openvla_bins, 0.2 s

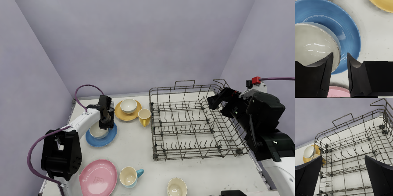R 302 14 583, -2 -55 83, 93 29 21, 88. L -239 182 859, -7 36 93, 100 -2 9, 27. Camera 812, -3 -69 -73

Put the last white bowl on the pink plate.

128 128 128 128 128 128 255 124 116 108 128 128 128 82
